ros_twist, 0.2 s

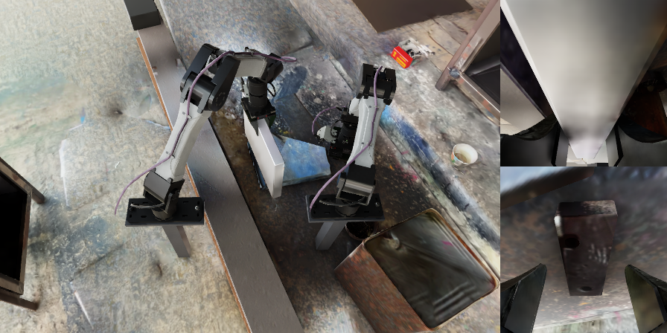R 353 -402 107, 1 -4 -100, 95 -30 2, 86. L 301 -33 351, -9 -5 -99, 30 -95 2, 33. Camera -387 54 1296, 50 -4 -86, -3 -100 3

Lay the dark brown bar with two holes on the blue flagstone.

right_twist: {linear: {x: -0.024, y: 0.016, z: -0.003}, angular: {x: 0.03, y: 0.09, z: 0.00}}
right_gripper: {position: 0.087}
left_twist: {linear: {x: 0.000, y: 0.000, z: 0.000}, angular: {x: 0.00, y: 0.00, z: 0.00}}
left_gripper: {position: 0.000}
